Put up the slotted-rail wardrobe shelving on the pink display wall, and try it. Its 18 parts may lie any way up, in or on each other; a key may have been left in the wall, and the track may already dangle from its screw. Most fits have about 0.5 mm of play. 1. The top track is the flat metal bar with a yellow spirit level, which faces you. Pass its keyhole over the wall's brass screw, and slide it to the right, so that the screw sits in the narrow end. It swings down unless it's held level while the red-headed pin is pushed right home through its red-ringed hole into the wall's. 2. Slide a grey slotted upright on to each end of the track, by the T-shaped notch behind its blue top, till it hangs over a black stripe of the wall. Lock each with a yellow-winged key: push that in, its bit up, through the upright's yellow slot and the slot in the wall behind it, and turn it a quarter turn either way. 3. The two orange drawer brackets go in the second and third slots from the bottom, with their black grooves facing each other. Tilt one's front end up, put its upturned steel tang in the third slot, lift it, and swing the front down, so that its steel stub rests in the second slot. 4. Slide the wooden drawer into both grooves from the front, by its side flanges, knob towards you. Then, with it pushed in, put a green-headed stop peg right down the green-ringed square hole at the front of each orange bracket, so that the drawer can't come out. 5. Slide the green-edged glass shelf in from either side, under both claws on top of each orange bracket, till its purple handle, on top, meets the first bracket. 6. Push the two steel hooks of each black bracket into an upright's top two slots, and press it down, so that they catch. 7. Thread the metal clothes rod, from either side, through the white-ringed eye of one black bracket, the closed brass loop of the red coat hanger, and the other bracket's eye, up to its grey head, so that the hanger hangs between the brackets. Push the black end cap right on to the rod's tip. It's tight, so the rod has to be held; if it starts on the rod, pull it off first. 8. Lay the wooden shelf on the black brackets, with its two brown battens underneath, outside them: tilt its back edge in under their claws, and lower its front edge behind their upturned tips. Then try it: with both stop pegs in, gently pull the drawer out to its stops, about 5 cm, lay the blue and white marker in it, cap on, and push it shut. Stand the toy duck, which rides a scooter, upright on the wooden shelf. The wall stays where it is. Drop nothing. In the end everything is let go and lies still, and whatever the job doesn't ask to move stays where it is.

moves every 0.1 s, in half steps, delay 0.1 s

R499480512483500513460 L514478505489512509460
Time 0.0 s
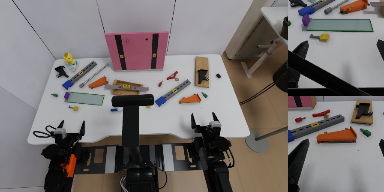C560 R569674324495505600600502505102 L407679315499513599600504501101

R499462522464500524460 L527458510477522519460
R486440559444502531460 L550428531462542530460
R472432588430504534468 L559418550452552537471
R463450620426518526480 L573422581448564537483
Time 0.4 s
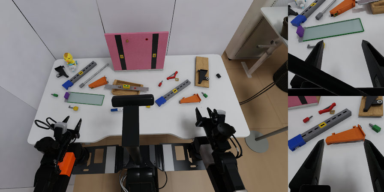C560 R569667330493529596598521500052 L413668317513525596597519482051

R419466637429506518492 L586428603444574539494
R397500642434512506500 L592446632444576537500
R391522642440518498500 L603460653444586535500
R376552625449516489500 L620488670444594531500
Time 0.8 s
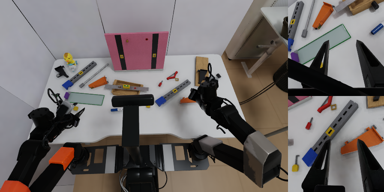C560 R558662352497564577593530479038 L423656327534548581580530448040

R373568610457516485500 L631512684444600527500
R375586584465512482500 L642548691447604521500
R382592567473510480500 L652578696447606515500
R399590544481508481500 L659614690449606507500
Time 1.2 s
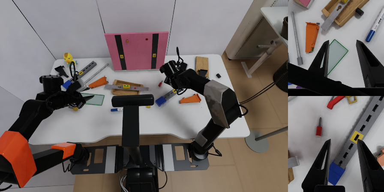C560 R535675371511581557591515461038 L435653343552564557554527420040

R414584531487506481500 L665646685450606501500
R441564514491504485500 L656664662454598497500
R457546509495502490500 L650678641456590493500
R482522505496502494500 L629672614462576492500
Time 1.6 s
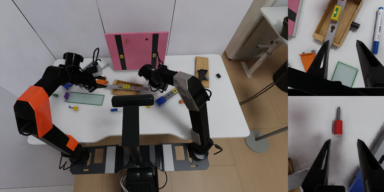C560 R520689377523584550590502456038 L449659360564571528522517404040

R494508502 L607660587466560492500
L576632561472542494500
L546598535478524497500
L519560515484506501500
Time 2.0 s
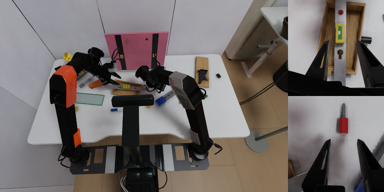C560 R518691377524584549590500456038 L463676372571571499493506400040

L502520502494500500500
hold
hold
hold
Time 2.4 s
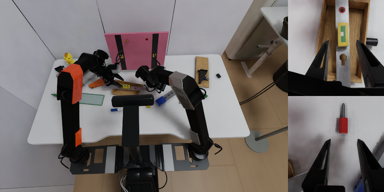C560 R518691377524584549590500456038 L465681373571571495492501400040

hold
R505518510502500502500
R509538521
R515548521
R517548521
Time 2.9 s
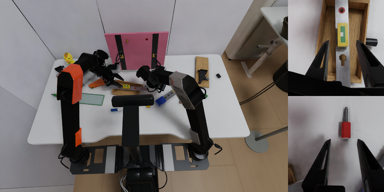C560 R518694380523583551590502456038 L465681372571570495491501400040

R509532511498500498492
R506516504498500500492
R502506500500500500488
R500504500500500500492
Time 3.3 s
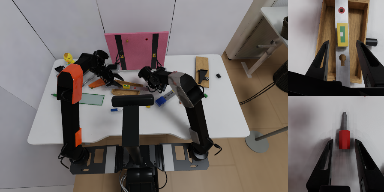C560 R520699382524583550590501456029 L465681372571570495491501400040

R500504498500500500479
R500502500500500500482
R500502500500500500491
R500502500498500500493
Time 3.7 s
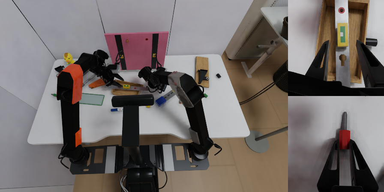C560 R520699382524583550590501456015 L465681372571570495491501400040

R500500500500500500493
R500500500500500500493
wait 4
L510512497
L520526495498498500500
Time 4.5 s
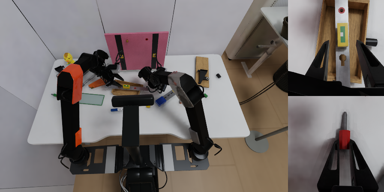C560 R520699382524583550590501456014 L465681373571570495492502400040

L524530493
L529530492
L528526494
L524526493
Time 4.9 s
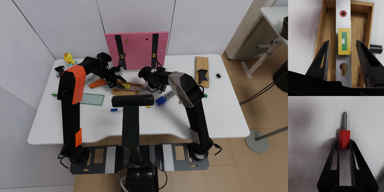C560 R520699382524583550590501456014 L469686372572569496493501400040

L516516495498502502492
L506510496498502502492
L502506498500500502489
L502504500500500502492
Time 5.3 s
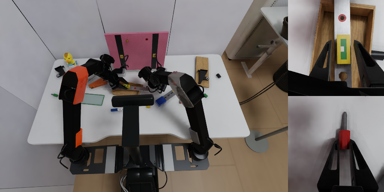C560 R520699382524583550590501456014 L471688372572570495492500400031

L502504498500500502477
L502504498500500502481
L502502500500500502490
L500502500500500502490
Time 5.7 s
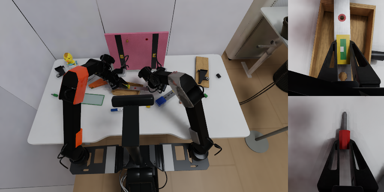C560 R520699382524583550590501456014 L472688372571570495492501400018

L500502500500500500490
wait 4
R498474500 L500498500
R496446502500500504490 L500496500
R481436519508506531490 L500496500
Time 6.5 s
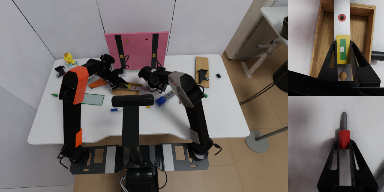C560 R521697381525584549590499456014 L472688372571570495492501400018

R466434532515512555490
R463434544522514571490 L500470504502500500490
R461434550523512580490 L502442508504502500490
R467424544525506584490 L520430539536506498490
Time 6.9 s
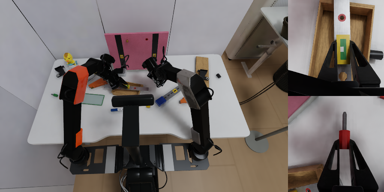C560 R512685387494583556580537453014 L471686371570571494493499400018

R471414540527502584490 L536432566568512496490
R484390525533496580490 L547434577588512497490
R493374514535492578490 L551428579596512496490
R509364491538484572490 L550408569599508494490
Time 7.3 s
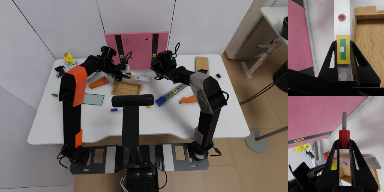C560 R506667394451555568544583465014 L477676385570568522487543411018

R518362475540478565490 L548390561599502492490
R524384463535480548490 L542364539601498488490
R527406458532482536490 L535344522601494484490
R522436463523488523490 L520346499587492483490
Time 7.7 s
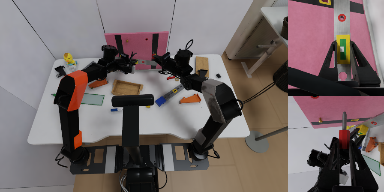C560 R507642389426513566509599491014 L485659398571538559489589456018

R518456471517492515490 L509354485577490483490
R509478485510496507490 L500396496549492487490
R506492494 L497434512529496490490
R504496498 L495468520512498495490
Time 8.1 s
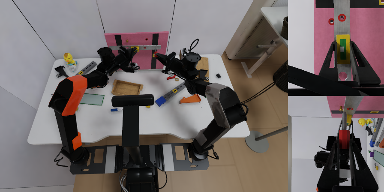C560 R510635384422500563500600500014 L487638398569504572499600496018

R502496498 L495482518506500498490
R502496498 L495490514
R502496498 L497484510
R502496498 L498484506
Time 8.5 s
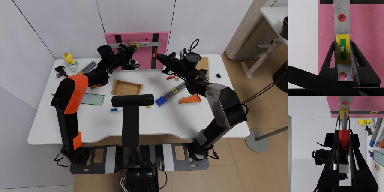C560 R510635384422500563500600500014 L487637401568502573500600498018

L498486502
L498486500
L498484498
L498484498
L496484498
L496484500
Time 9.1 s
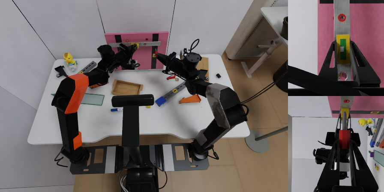C560 R510635384422500563500600501014 L487637402568502573500600498018

L498486500
L500492498
hold
hold
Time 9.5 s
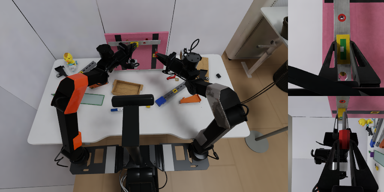C560 R510635384422500563500600501014 L486635402568500573500600500018

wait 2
L502504504502500500490
L502508508
L502510508
L502510508
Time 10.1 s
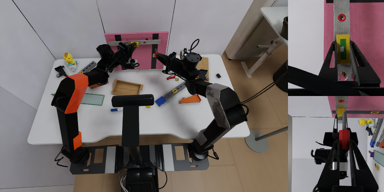C560 R510635384422500563500600501014 L487635402569499573501600501018

L500506508
L500502508
L498502508
L498504508
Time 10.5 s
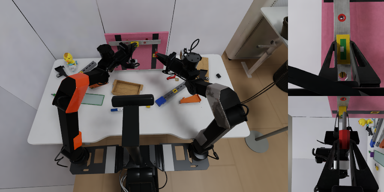C560 R510635384422500563500600501015 L487635403569499573500600501018

L497504510
L499504510
L499504510
L500504508
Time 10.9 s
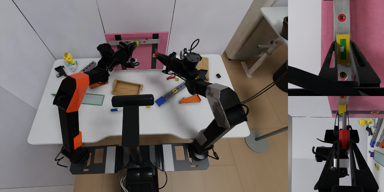C560 R510635384422500563500600501015 L486635404569499573501600501018

L499504512
L499504516
L499504518
L499504512
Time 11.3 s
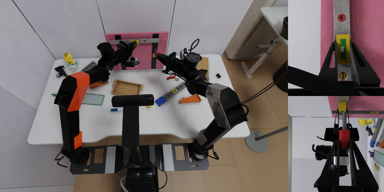C560 R510635384422500563500600501015 L487635406569499573500600501018

L500504506
L500504504
L500502502
hold
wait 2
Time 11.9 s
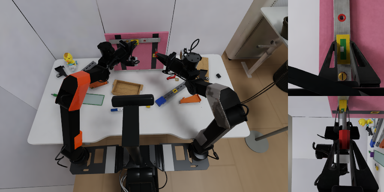C560 R510635384422500563500600501015 L486635407569499573500600501018

hold
L504502500
L506502498
L510502499502502500490
L508502500
L512502501
L516502499
